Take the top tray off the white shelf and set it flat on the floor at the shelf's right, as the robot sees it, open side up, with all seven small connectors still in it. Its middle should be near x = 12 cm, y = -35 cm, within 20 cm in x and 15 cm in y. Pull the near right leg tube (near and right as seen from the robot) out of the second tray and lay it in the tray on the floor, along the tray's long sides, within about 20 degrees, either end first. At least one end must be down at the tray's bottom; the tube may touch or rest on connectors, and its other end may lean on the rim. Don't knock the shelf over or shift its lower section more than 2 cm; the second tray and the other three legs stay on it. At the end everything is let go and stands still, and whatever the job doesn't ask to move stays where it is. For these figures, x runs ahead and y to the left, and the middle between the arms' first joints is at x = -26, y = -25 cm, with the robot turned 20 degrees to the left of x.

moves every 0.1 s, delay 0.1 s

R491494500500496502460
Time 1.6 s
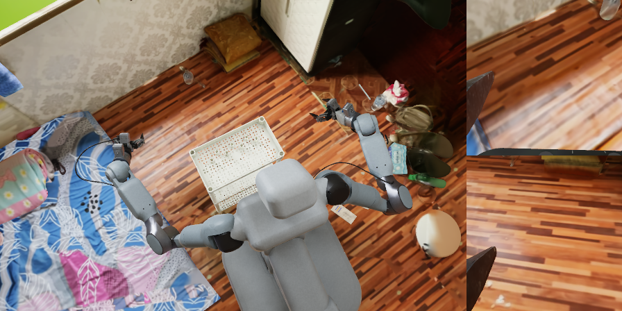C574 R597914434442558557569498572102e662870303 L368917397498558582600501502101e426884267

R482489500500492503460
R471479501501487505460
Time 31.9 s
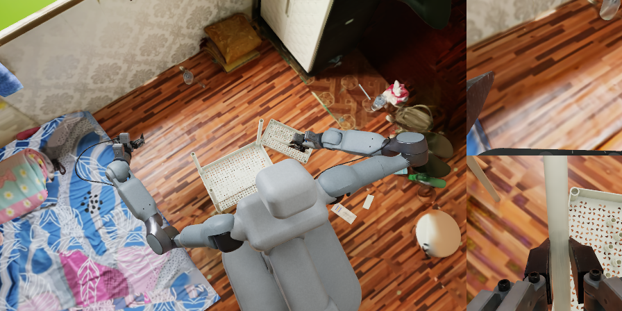C574 R567948392450584519525493597015e667826347 L368917397498558582600501502101e426884267

R504530521494507484490
R504530521494506485490
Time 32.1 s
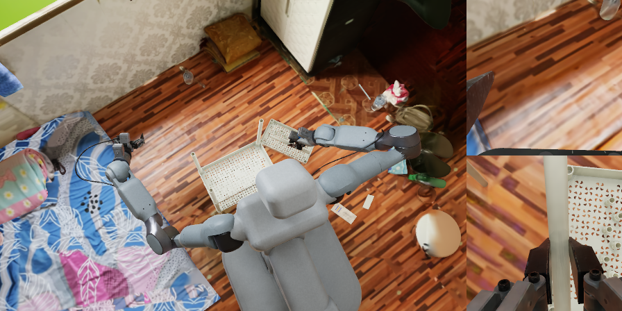C574 R568954396461591517530495595015e663829356 L368917397498558582600501502101e426884267

R504531520494506486490
R504531521495506486490e470521534
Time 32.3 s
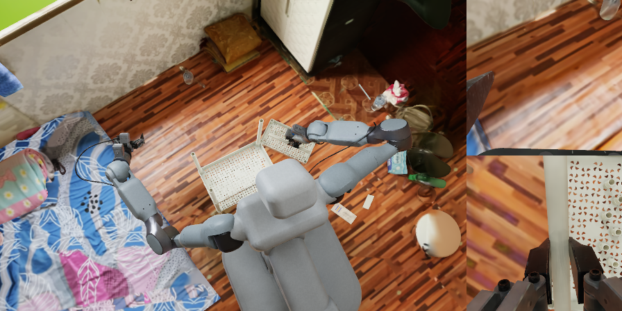C574 R568960399472595513534497594015e657832364 L368917397498558582600501502101e426884267

R505534517495505488490e469521530
R505536515495505490490
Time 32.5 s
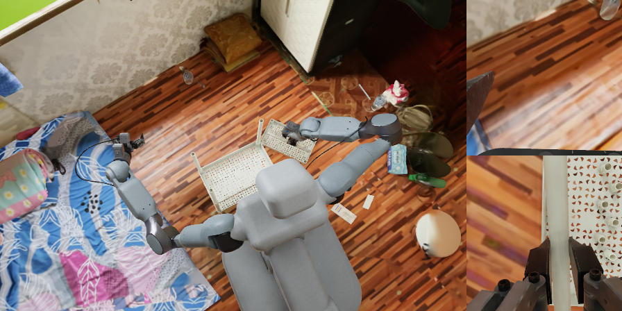C574 R569967402481598510537497593015e650836371 L368917397498558582600501502101e426884267

R507535514495505490490
R507535512496503491490e462507529
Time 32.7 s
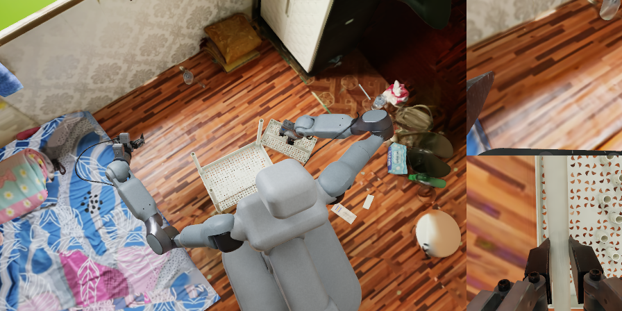C574 R569974404488599506540499592015e644839377 L368917397498558582600501502101e426884267

R507536513498502493490
R507537511498503494490
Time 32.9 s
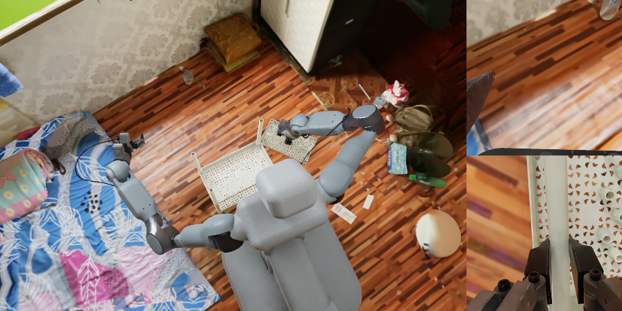C574 R569980406493600504541499591015e636841382 L368917397498558582600501502101e426884267

R506537506498502495490
R504536504499501497490e469513513
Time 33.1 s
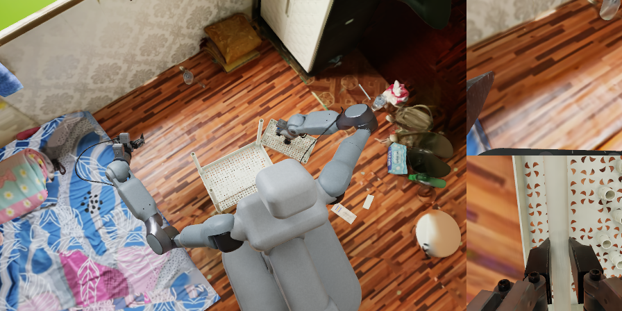C574 R570988408497600502543499590015e630845385 L368917397498558582600501502101e426884267

R504533503499501498490e471510512
R506523505
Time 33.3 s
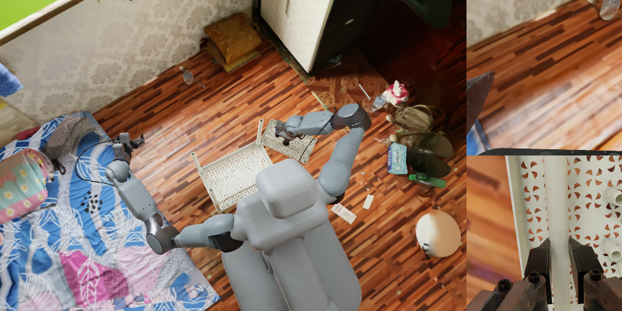C574 R570995408498600501544500590015e625848387 L368917397498558582600501502101e426884267

R505518505
R504518501e483505506
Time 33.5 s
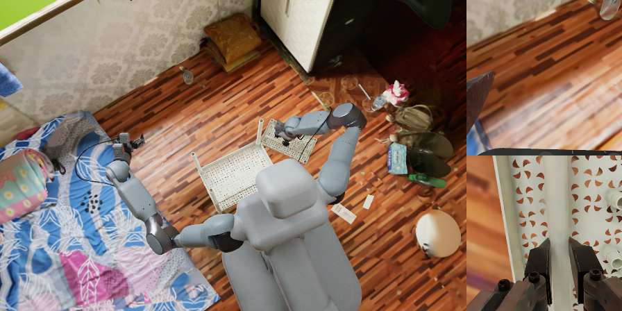C574 R570999409499600501544500590015e621849389 L368917397498558582600501502101e426884267

R502516500e480503507
R503512502
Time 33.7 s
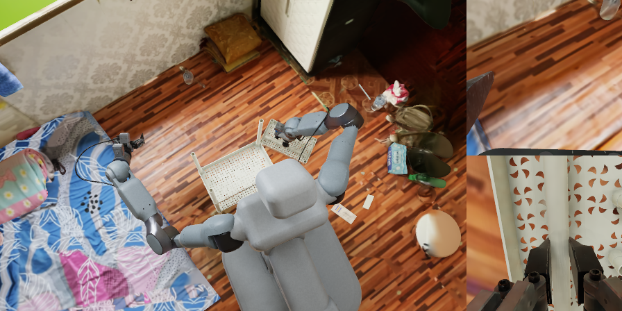C574 R570999408499600501544500590015e618850389 L368917397498558582600501502101e426884267

R503510503
R502510501
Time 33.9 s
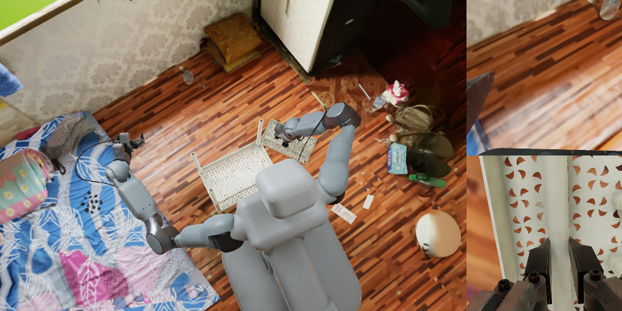C574 R571999409499600501544500590015e616851390 L368917397498558582600501502101e426884267

R501509500e485501505
R501508501e484499506
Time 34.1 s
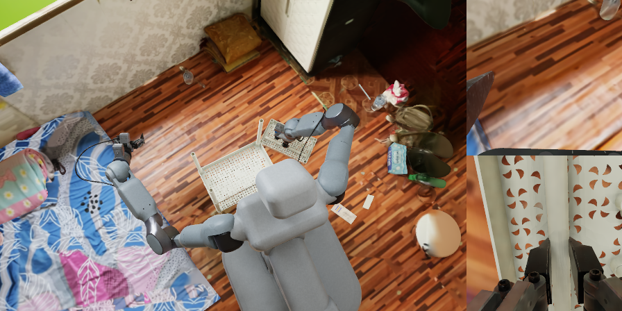C574 R571999409499600501544500590015e614852390 L368917397498558582600501502101e426884267

R502507502
R502506503
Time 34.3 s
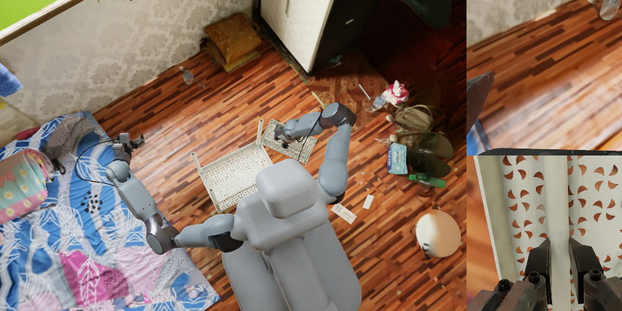C574 R570999409499600501544500590015e611852391 L368917397498558582600501502101e426884267

R501504500
R501502500
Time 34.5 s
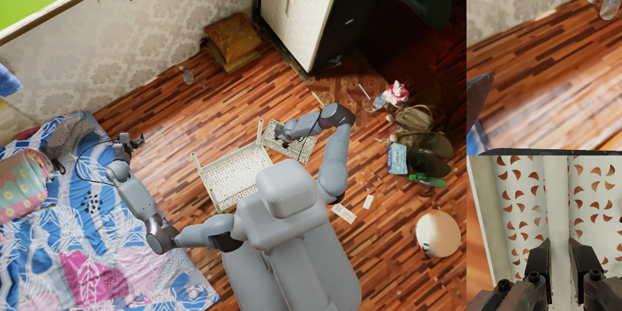C574 R571999409499600501544499590015e611852391 L368917397498558582600501502101e426884267

Re495499502
Re495499502
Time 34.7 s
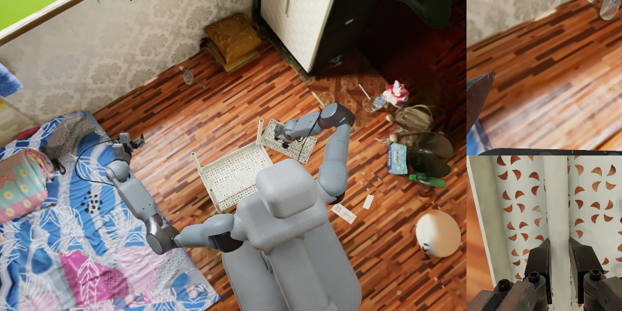C574 R571999409499600501544500590015e610852391 L368917397498558582600501502101e426884267

hold
hold
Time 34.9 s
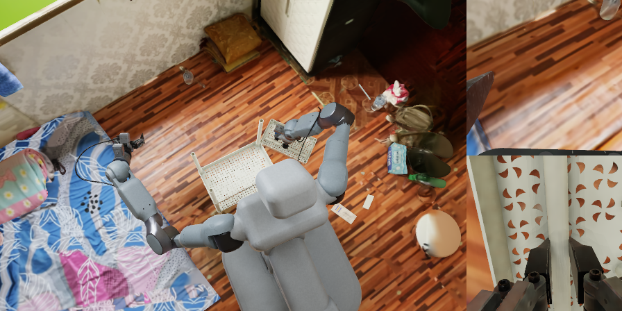C574 R571999409499600501544500590015e610852392 L368917397498558582600501502101e426884267

hold
hold
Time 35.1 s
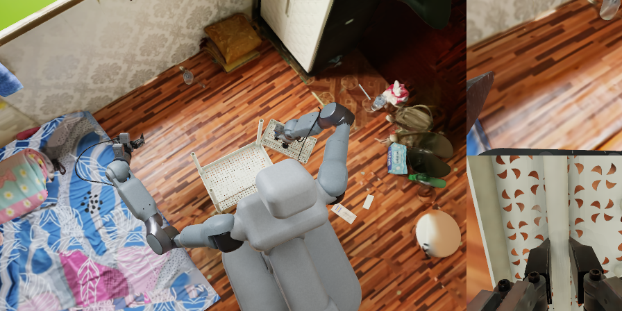C574 R571999409499600501544499590015e610852392 L368917397498558582600501502101e426884267

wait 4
R500499500500501499528
R500499500500501499528
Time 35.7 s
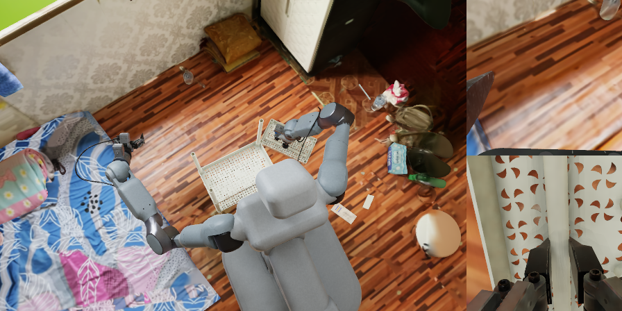C574 R571999409500600501544499590016e610852392 L368917397498558582600501502101e426884267

R499487500501500501523
R499475500501500502507e510477504
